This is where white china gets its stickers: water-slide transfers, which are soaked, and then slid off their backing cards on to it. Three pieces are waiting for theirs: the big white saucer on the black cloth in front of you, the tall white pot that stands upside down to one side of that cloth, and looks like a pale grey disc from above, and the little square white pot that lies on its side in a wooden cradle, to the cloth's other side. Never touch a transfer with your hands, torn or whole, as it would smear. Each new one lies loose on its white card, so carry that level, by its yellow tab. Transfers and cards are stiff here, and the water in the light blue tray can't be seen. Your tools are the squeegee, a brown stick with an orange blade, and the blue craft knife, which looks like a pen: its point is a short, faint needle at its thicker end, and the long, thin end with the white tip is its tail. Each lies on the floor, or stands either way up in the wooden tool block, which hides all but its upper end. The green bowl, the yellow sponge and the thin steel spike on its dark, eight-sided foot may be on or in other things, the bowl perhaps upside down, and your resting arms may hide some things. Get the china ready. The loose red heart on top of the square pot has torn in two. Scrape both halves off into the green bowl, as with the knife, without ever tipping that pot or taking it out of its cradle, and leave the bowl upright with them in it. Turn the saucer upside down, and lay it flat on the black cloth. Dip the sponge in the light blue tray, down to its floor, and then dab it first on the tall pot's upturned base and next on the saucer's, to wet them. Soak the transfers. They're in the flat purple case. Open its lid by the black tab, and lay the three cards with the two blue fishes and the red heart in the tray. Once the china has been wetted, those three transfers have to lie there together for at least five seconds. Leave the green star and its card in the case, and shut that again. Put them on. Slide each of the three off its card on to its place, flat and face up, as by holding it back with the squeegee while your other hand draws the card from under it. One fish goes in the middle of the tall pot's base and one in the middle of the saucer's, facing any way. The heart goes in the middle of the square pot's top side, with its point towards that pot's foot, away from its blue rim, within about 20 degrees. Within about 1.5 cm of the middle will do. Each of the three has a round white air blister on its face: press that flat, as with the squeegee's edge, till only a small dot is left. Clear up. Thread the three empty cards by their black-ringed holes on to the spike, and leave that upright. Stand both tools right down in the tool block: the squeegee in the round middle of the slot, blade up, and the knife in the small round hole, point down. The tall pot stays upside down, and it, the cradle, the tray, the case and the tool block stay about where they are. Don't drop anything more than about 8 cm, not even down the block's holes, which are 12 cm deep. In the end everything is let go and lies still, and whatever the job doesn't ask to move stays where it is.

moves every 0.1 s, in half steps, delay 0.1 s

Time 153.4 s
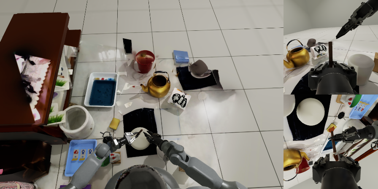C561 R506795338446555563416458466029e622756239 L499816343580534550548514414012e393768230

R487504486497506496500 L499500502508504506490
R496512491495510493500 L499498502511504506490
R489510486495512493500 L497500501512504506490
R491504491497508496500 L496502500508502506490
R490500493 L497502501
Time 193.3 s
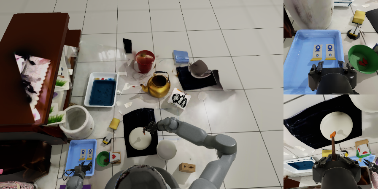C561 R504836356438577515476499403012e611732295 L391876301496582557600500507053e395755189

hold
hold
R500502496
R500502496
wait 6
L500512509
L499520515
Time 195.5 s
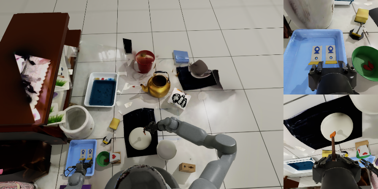C561 R504836356438577515476499403012e611732295 L390882307496582558600500506048e397761195

L503504495498500499486
L503504495498500499491
L502504496498500499492
L502504496500500500492
L503504495
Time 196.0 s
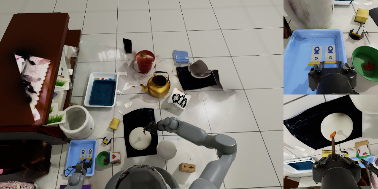C561 R504836356438577515476499403012e611732295 L390882307496582558600500506043e397761195

L503504495
L501506494
L501504494
L503504495
L503504495
L503504495
L503504495
L503504495
L503504495
L503504495
L502504496
L502504496
L502504496
L504474497
L507444499498502499490
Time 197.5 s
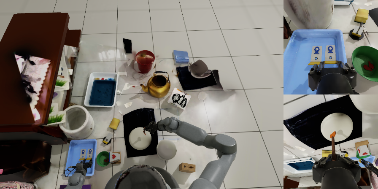C561 R504836356438577515476499403012e611732295 L391882305496582557600500506043e396759194

L503442511
L516438526504508500490
L534440522503512499490
L539430529504514500490
L526450525504508500490
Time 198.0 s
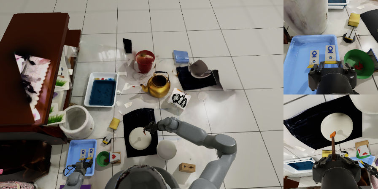C561 R504836356438577515476499403012e611732295 L397868307501582557600500499043e392754191

L534460526503510499490
L549462528502516501490
L560454536502522501490
L543466527503514499490
L542472531504514500490
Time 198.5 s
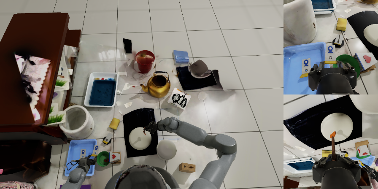C561 R504836356438577515476499403012e611732295 L407860312507582556599500487043e388751194

L557478530502520501490e476494533
L568470538503522499490e471494543
L542478528503514499490
L545486526503516499490
L559488529502520501490
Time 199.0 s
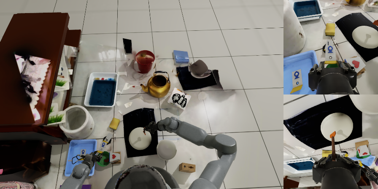C561 R504836356438577515476499403012e611732295 L420858317516582554596500472043e384751201

L567486535503522499490
L547486527503514499490e482500538
L541490526502514501490e482500543
L557492530502522501490
L567492535501524498490
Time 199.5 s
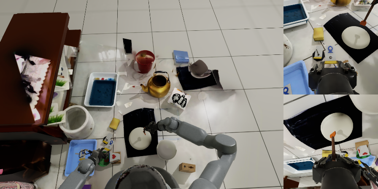C561 R504836356438577515476499403012e611732295 L436856323525582551590500456043e382753210

L539496525500514500490
L541496526502512501490
L556500527502518501490e498512551
L568498533503522499490e499514563
L537498524502516501490
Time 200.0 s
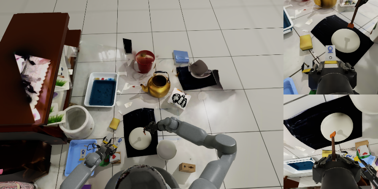C561 R504836356438577515476499403012e611732295 L450856328533582546581500441043e383758221

L540504523500514500490
L553508528500518500490
L566506534501520498490
L537506524502514501490
L535514523502512501490e507508547
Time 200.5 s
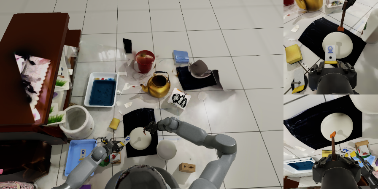C561 R504836356438577515476499403012e611732295 L463859333540582541571500430043e387762233

L548524525500516500490e517512558
L560524531501520498490
L534516522502512501490
L529522522502510501490
L541534526500514500490
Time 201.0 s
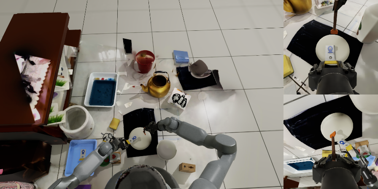C561 R504836356438577515476499403012e611732295 L474865337545582535561500421043e393766244

L551536529500516500490
R480510487 L535534527502510501490
R463518476 L524530524
R452520466 L518524518500502500490
R471510478 L509510514
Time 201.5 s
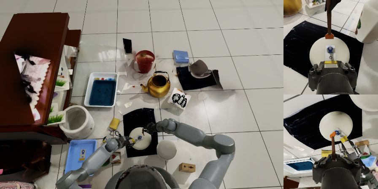C561 R499839353438577515476500403012e609734296 L485874342548582531554500416043e400770252

R477508484 L499500511
R478510486 L495496509
R474510480 L498496508e494492511
R479508484 L499496506e494492511
R484508487 L495498504
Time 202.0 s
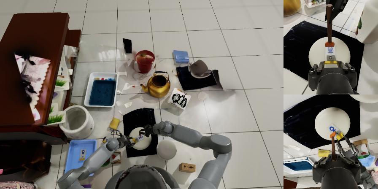C561 R495841350438577515476500403012e607737297 L486874343549582531554500416043e401771254

R484508487 L495498504
R484508487 L496496507
R484508487 L496496507
R488506489 L497496505
R493504492 L497498505
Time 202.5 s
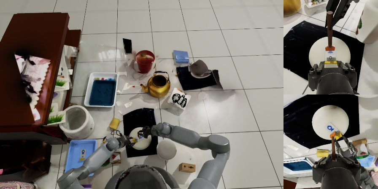C561 R492842349438577515476500403012e606738297 L486874343549582531554500416043e401770255

R496502495 L497498505
R497502496 L497498505
R497502496 L498496504
L498496504
L498496504
L500496504
L500496504
L500496504
L501496503
L501496503
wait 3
R500506500 L500500504
R499512502 L500504504
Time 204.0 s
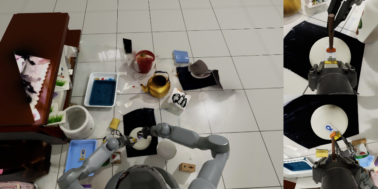C561 R491843348438577515476499403012e605739297 L485874343548582531554500416043e401770255

R501514503 L502504505
R501512503500498500490 L502504501
R502514501
R499512502 L501504498
R500514500 L501504498
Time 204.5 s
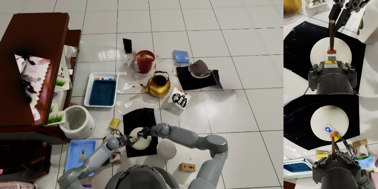C561 R492846348438577514477499403012e604740297 L485874344548582531554500416043e401770255

R500512500
R500512500
R500508500
R500506500
R500508500 Le495494509
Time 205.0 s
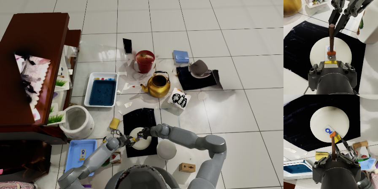C561 R491848348438577514477499403012e603741297 L485874344548582531554500416043e402770256

R500508500 Le494492511
R501508498
R500500500 L500500500
hold
hold
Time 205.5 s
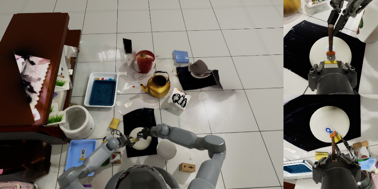C561 R491849348438577514477499403012e602742297 L485875344548582531554500416043e400769256

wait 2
R500502500 L484500492
L467500481
L457500475
L458498472
L459496470
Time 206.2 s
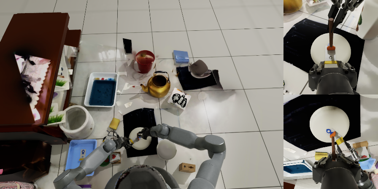C561 R491849348438577514477499403012e602742297 L478875339548582531554500416043e395767252

L457498471
L454482472499496502490
L449464471499492502490
L469466482501494498490
R496494498 L464476483501488498490
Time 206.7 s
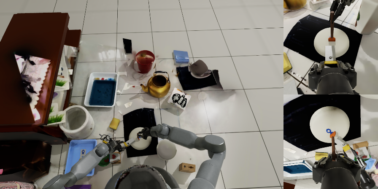C561 R491849348438577514477499403012e602742297 L466870333547582533557501418043e386760244

R493490496 L448478479500480500490
R491486495 L436480476499478502490
R495488502 L441476478500478500490
R497492505 L442476477501476498490
R499494506 L441478478500478500490
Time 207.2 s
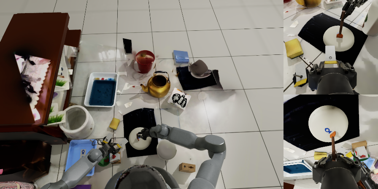C561 R490848347438577514477499403012e602741298 L450865329539582543573501432043e379753234

R499494506 L444480478500480500490
R499494506 L447478481501480498490
R500496504 L454484480498482499490
L464486486500486500490
L472486490500490500490
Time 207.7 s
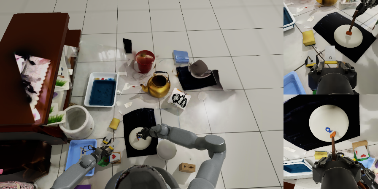C561 R490848348438577514477499403012e602741298 L437860324531581549584500446043e374746226

L477492488500492500490
L480492494500494500490
L487494491500494500490
L487494495
L490496493500496500490
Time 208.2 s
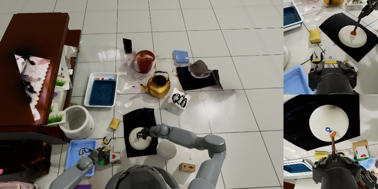C561 R490848348438577514477499403012e602741298 L433858322528581551587500451043e372742223

L487494495500494500490
L488494494
L493498496
Le504504493
Le504506493
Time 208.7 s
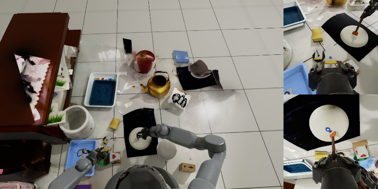C561 R490848348438577514477499403012e602741298 L430857322527581552588500453043e371740222

hold
hold
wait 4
R503500504
R507500508
R508500511
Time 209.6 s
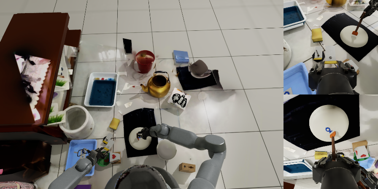C561 R490848348438577514477499403012e602741298 L430858322527581552588500453043e371741221

R510500512
R510500512
R510500512
R508500511502500501490
R508500511
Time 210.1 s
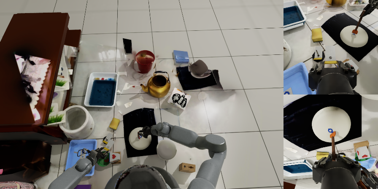C561 R492847351438577514477499403012e603740298 L430858322527581552588500453043e371741221

R511500510
R510504507
R509510505
R507512499
R505514496
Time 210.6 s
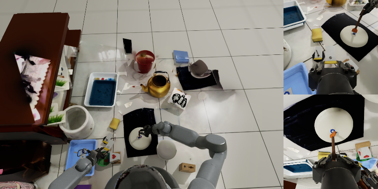C561 R495848353437577515477500403012e603740298 L430858322527581552588500453043e371741221

R504512493
R504514493
R504514493
R504514493
R505516491
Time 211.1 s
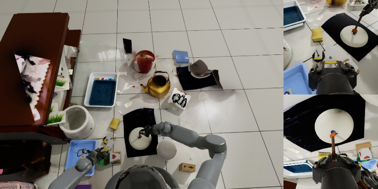C561 R495849353437576515477500403012e603741297 L430858322527581552588500453043e371741221

R507518490
R500500500500500500490
hold
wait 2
R501492498
R501482498
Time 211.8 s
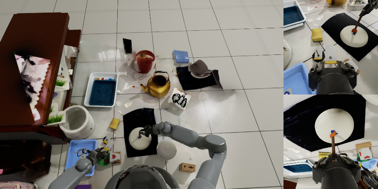C561 R495849353437576515477500403012e603741297 L430858322527581552588500453043e371741221

R493480496
R485486494
R482492491
R482494491
R482494491
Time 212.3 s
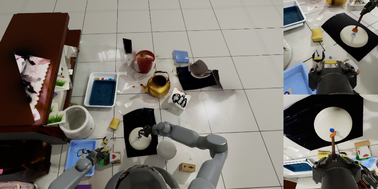C561 R493846352437576515477500403012e604740297 L430858322527581552588500453043e371741221

R482494491
R484494492
R489496492
R493498496
R496500498
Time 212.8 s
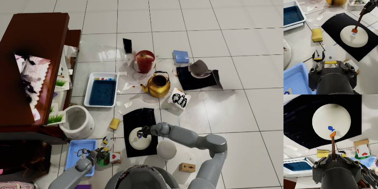C561 R491845350437576515477500403012e603740298 L430858322527581552588500453043e372741222

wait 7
L487502525
L475504552
L465502572
L468504567
L471504555
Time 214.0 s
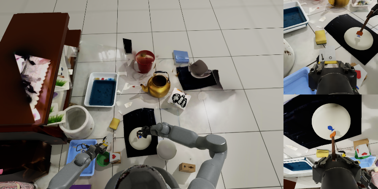C561 R490845350437576515477500403012e603740298 L425858333527581552588500453043e373745226

L480504535
L484510526
L491518522
L489516521
L492508511
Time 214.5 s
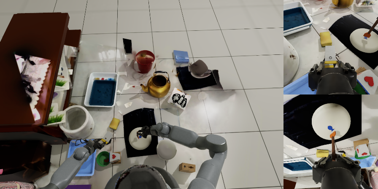C561 R490845350437576515477500403012e603740298 L422861340527581552588500453043e375749230

L495510504
L501514503
L502516501
L499508502
L499508502
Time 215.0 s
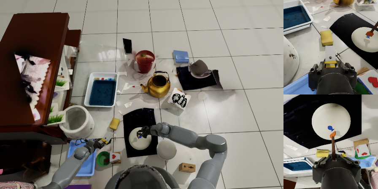C561 R490845350437576515477500403012e603740298 L421864341527581552589500453043e377751231

L499512502
L502514501
L502508501
hold
hold
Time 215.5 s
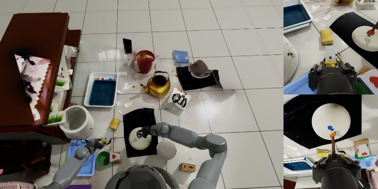C561 R490845350437576515477500403012e603740298 L421866341527581552589500453043e378753232

hold
L500518500
L500534500
L499538497
L496522500
L496516500
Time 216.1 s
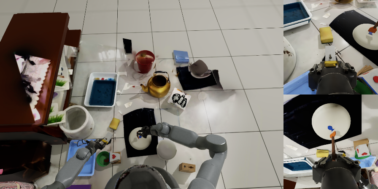C561 R490845350437576515477500403012e603740298 L421872341527581552588500453043e380755233

L498518499
L501518498
L500516500
L499514502
L500516500
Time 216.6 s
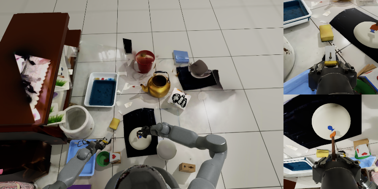C561 R490845350437576515477500403012e603740298 L421876341527581552588500453043e382757234

L498516499
L498510499
L498502499501498498514
L500500500501500498512
L498502499500500500509
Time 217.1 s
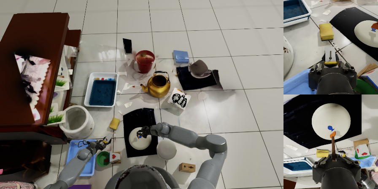C561 R490845350437576515477500403012e603740298 L421878341528581552589500453052e383758234

L500500500
hold
hold
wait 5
R509470496 L490476481
R518440491 L478452464500498500500
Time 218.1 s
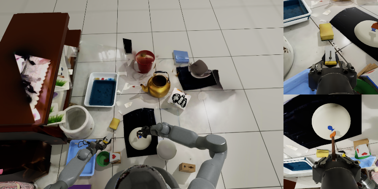C561 R491844349437576514477499403012e605738297 L421876340528581552589500454054e381756232

R522422496502502501490 L460460455504492500500
R525426495 L460476455508486497500
R525430491500504500490 L457490444506484497500
R525430491 L451494447508484497500
R525428491 L447498450510482498500
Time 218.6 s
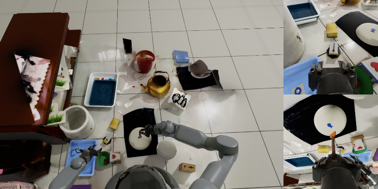C561 R496826347437576516475500403012e614730293 L410870328522577560594501465054e375748221

R527428491502502501490 L446504447507482499500
R518456496 L469502468504490500500
R520458492 L467500472505488498500e502494470
R526446489498502499490 L454498463510482498500e504492462
R531430492500504500490 L444506444507480499500
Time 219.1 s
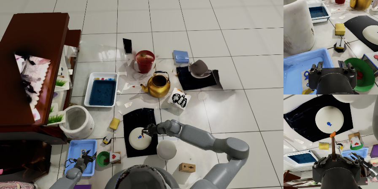C561 R502812345437576517473499404012e622724288 L399870318514572568598502479054e374744213

R519458494 L465506464503490499500
R525462491502502501490 L462504469504490500500
R535452484500504500490 L450498463510484498500
R545438487 L440508442507480499500
R527462491 L463508463504488500500
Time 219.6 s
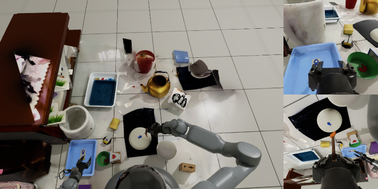C561 R509800342438576519471499404012e629717280 L388870307506567574600501492054e376742206

R538476488501506498490 L464506470504488500500
R553478476500508500490 L452506466507482499500
R567474476500508500490 L443514450507480499500e524514463
R569482475500506500490 L458524469504488500500e527526474
R569488475501506498490 L470532489502492501500
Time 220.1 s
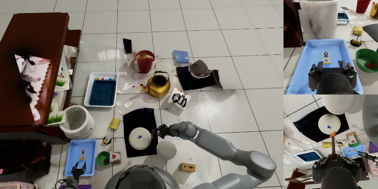C561 R522794337438576522466499406012e636711267 L379873298497563578600500504054e379744200

R573494473501508498490 L475530505504494500500
R572500470500508500490 L485518503
R573508468498508499490 L490508497
R573510468498508499490 L496500500
R573510468498508499490
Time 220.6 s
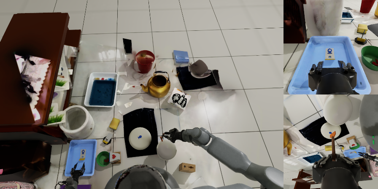C561 R539794331440575526460500408012e641705249 L376877299495562579600499507054e383749200

R569510471499508497490
R558510476499508497490
R545508478498506499490
R537506481
R531506484498504499490
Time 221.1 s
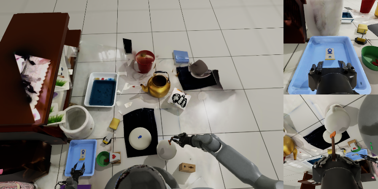C561 R552795326442576529456500410012e642700237 L376877299495562579600499507054e383749200

R526506489
R520506488 Le506504492
R518504491 Le507504490
R518504491
R517504493500502500490 L500502496
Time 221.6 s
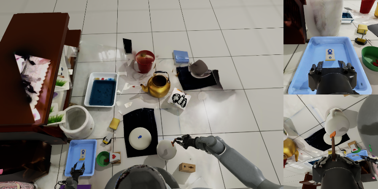C561 R556796324442576529455500411012e642698232 L376877299495561579600500507054e384749199

R516506490 L500502496
R514506491 L502502496
R507504495
R504502497
R502502496
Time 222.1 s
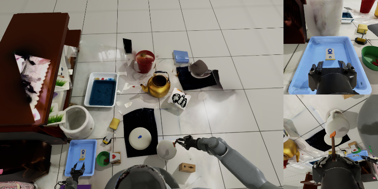C561 R559796323442576530454500411012e642697230 L376877299495561579600499507054e384750199

R502502496
R502502496
R502502496
R502502496
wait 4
L499510511
L499516520
L496516521
L495510509
L496510507
